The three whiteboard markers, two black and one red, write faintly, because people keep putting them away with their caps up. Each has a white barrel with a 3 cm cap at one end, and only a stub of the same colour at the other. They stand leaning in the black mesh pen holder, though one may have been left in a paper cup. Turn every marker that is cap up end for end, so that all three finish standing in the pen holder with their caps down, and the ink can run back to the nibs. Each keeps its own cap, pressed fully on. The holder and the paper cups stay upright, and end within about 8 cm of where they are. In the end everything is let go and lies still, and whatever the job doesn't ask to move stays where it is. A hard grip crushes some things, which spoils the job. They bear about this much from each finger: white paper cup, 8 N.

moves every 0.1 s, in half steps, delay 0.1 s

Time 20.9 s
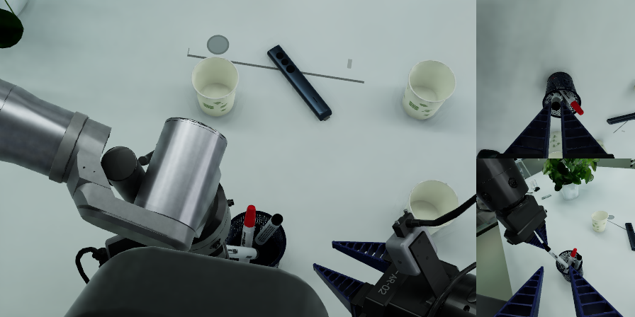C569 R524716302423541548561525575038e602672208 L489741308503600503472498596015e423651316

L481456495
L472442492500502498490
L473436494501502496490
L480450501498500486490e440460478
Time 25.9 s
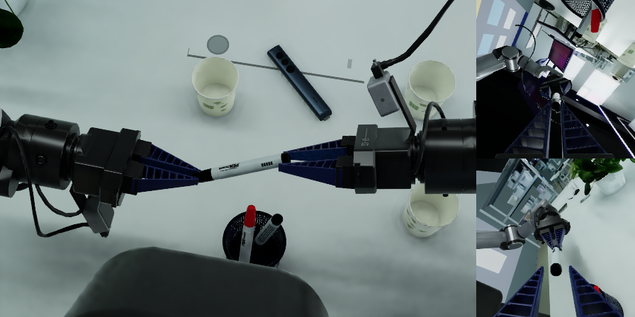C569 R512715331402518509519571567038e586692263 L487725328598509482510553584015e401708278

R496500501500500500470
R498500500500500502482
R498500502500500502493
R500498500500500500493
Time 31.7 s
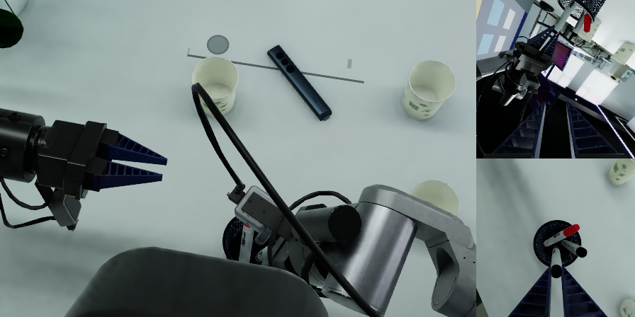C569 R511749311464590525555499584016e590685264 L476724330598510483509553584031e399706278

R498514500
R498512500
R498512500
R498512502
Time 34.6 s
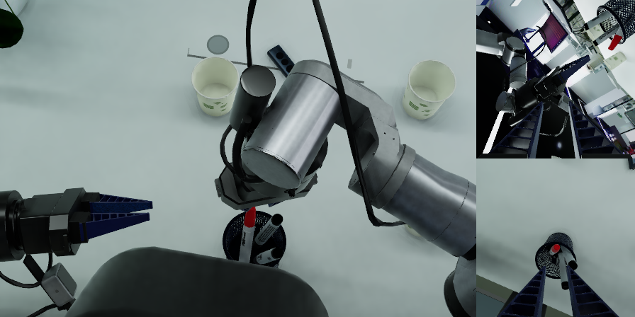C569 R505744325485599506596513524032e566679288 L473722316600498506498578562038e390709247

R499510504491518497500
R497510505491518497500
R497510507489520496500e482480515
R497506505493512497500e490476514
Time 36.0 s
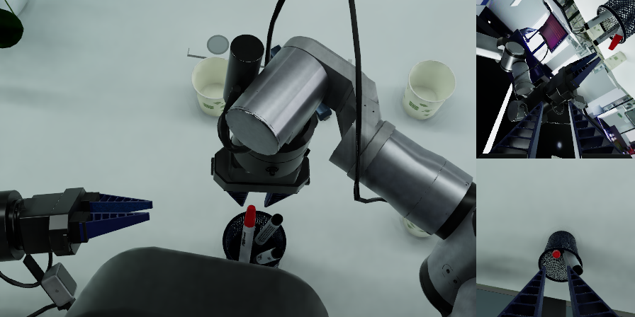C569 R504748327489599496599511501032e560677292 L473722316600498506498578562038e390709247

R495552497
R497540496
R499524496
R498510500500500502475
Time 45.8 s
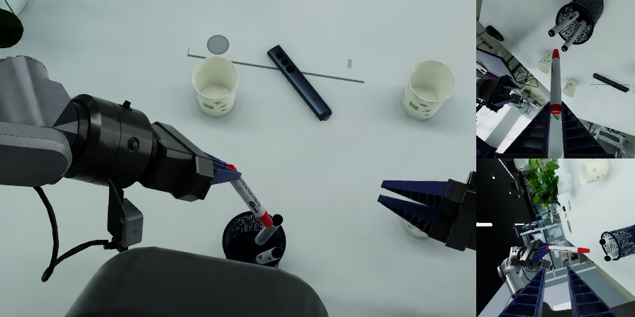C569 R543718323409512539503597476031e594694239 L499717326564577505441544568016e400626303

L496500511514518526490e520498509
L498500512514516526490e520506511
L500500510514516522490
L499498508509512515490
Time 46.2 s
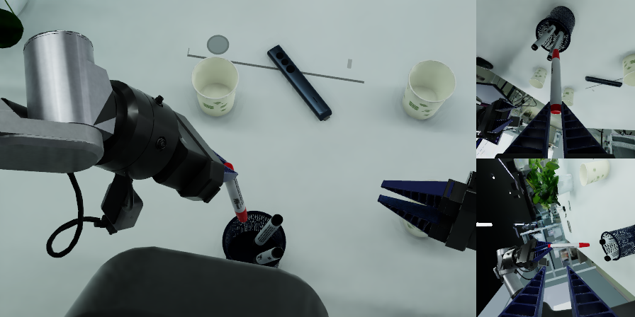C569 R543718323409512539503597476031e594694239 L497718327548588505445525580016e406624305

L502496510508506509490
L502494510505500503490e499510504
L499494508e490514504
L499494506
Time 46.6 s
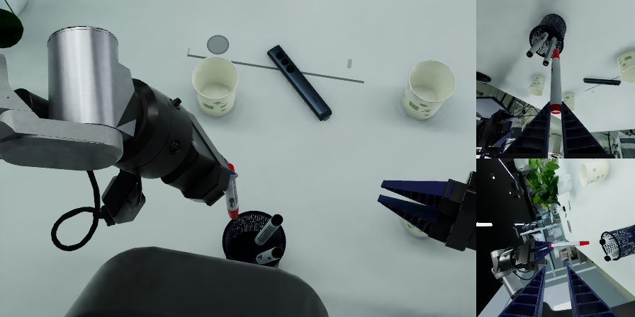C569 R543718323409512539503597476031e594694239 L497719327541591506448518584016e409624307

L499494508
L499496506
L501496504
hold
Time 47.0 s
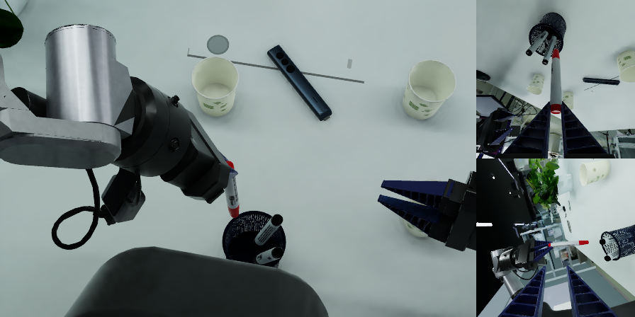C569 R543718323409512539503597476031e594694239 L497718328542591507448518583016e409625307

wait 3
L502512498
L503524493
L504550485
L503568483e504554524
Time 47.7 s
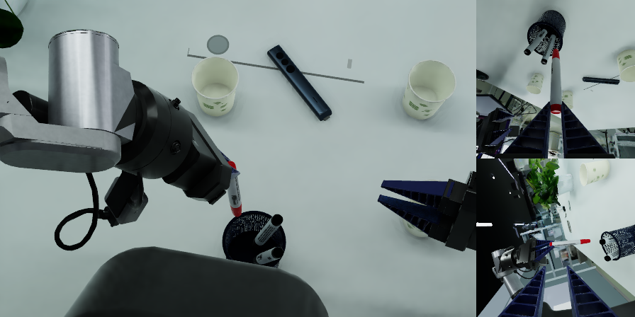C569 R543718323409512539503597476031e594694239 L498721328543590508447518583016e409626308

L499552484e491558520
L503552483
L508562487
L501564484e502560514
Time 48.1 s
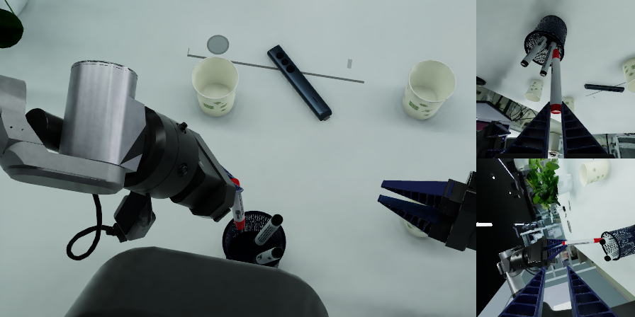C569 R543718323409512539503597476031e594694239 L499732326543590508448517583016e410635311

L500558488e494566511
L504554489
L501540492
L499534494
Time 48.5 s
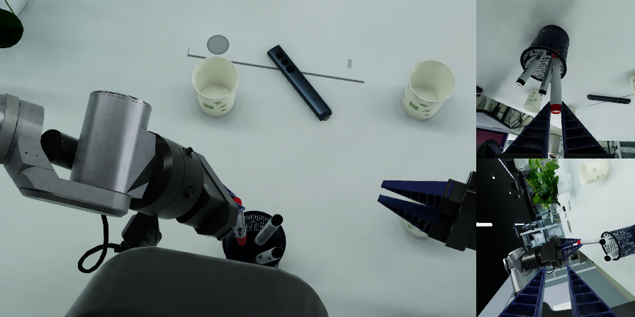C569 R543718323409512539503597476031e594694239 L500743324542590507448518583016e411646313

L501534496e496540501
L501530492e494540501
L501522496
L500520498
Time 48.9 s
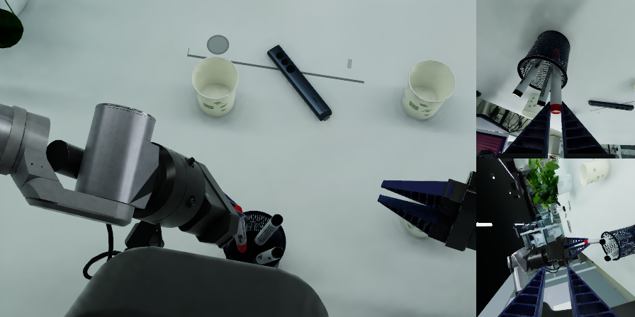C569 R543718323409512539503597476031e594694239 L500748323542590507448518583016e411652314

L499520496
L499518496
L499514496
L499514496
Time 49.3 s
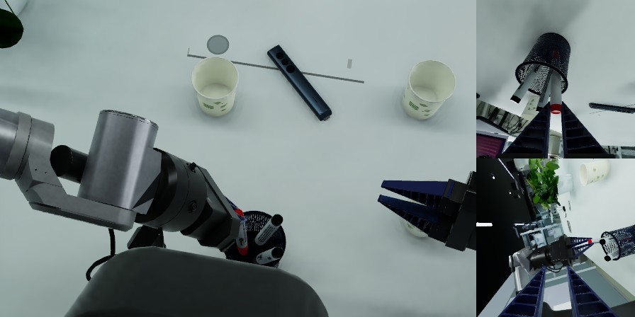C569 R543718323409512539503597476031e594694239 L500751323542590507448518583016e411655314

L499516496e496524499
L499514496e495522497
L500508498500500500514
L500504500502500500513
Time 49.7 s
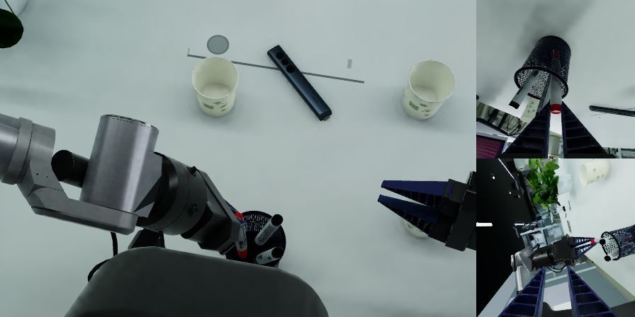C569 R543718323409512539503597476031e594694239 L500753322542590507448518583017e411657314

L498504498500500500510
L499502496
hold
hold
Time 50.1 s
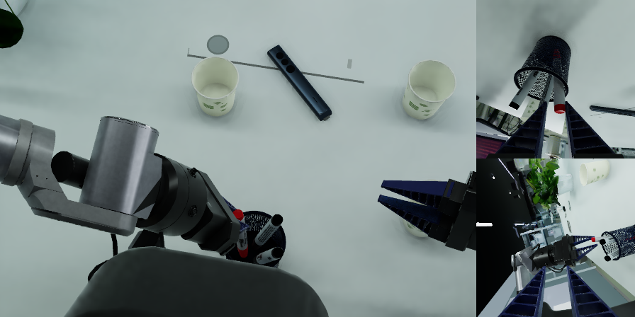C569 R543718323409512539503597476031e594694239 L500754322543590508448518583027e410657313

hold
L498494500
L496486501
L492464499
L489448498
L488428498
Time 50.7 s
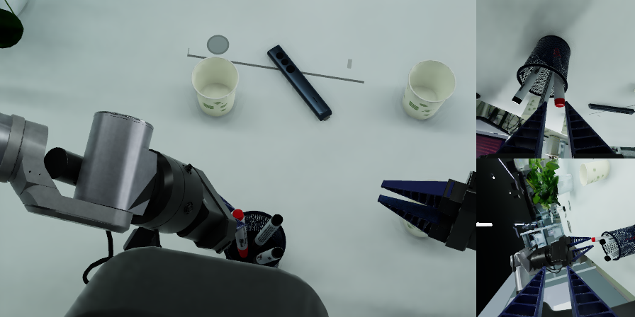C569 R543718323409512539503597476031e594694239 L499749322542590507447518583027e409654313

L483418495
L483414497
L485418496
L489440498
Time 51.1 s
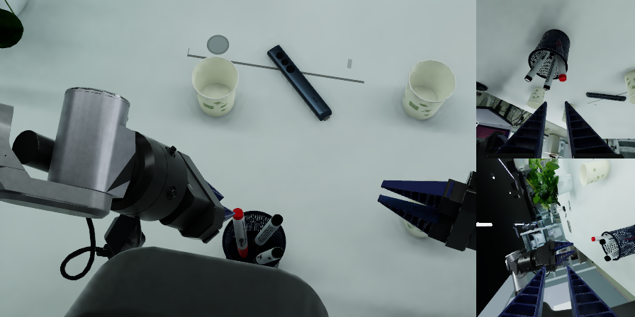C569 R543718323409512539503597476031e594694239 L495734321542590507447518583027e403644310

L494460499e484486488
L495482497e491500495
L500494498
L499500496
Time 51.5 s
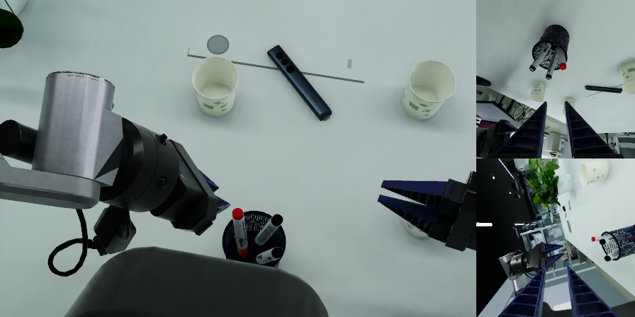C569 R543718323409512539503597476031e594694239 L494726321543590508448518583027e400640308

hold
hold
hold
hold
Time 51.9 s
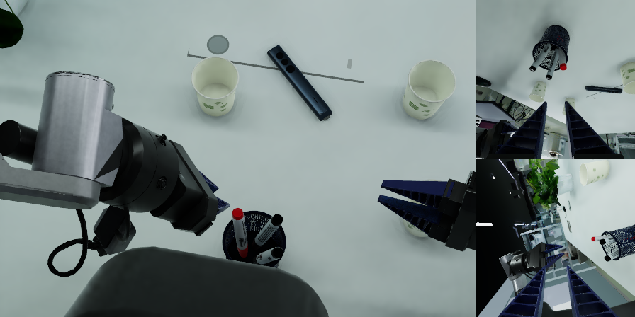C569 R543718323409512539503597476031e594694239 L494726321543590508448518583027e400640308

hold
hold
hold
hold
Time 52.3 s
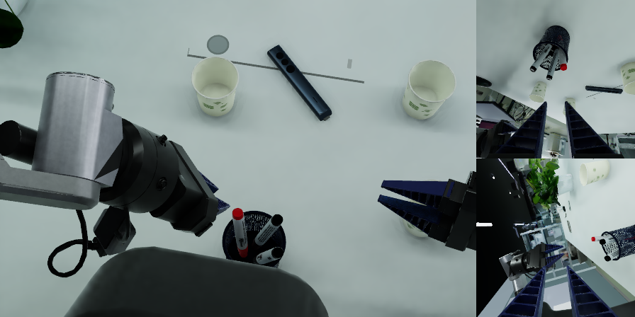C569 R543718323409512539503597476031e594694239 L494726321543590508448518583027e400640308

hold
hold
hold
hold
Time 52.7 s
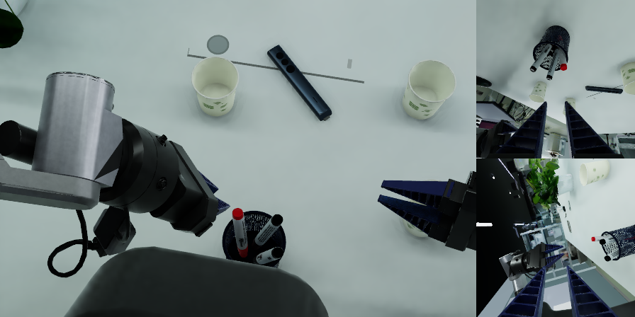C569 R543718323409512539503597476031e594694239 L494726321543590508448518583027e400640308

done
